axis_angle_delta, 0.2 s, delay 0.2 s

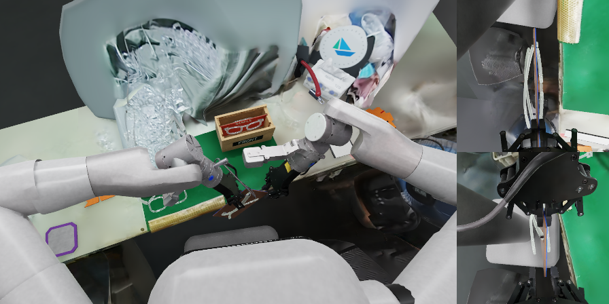R 260 -115 147, -26 45 -86, 96 4 -27, 21. L 261 -34 152, -21 -48 -85, 96 5 -26, 3. Camera 119 20 844, 37 -5 -93, -15 -99 0

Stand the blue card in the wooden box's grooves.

right position: 1.2 -1.7 3.0; rotation: 0.04 -0.90 -0.44 0.6; gripper: 2.2
left position: 0.0 0.0 0.0; rotation: 0.87 -0.44 -0.23 0.1; gripper: 0.0
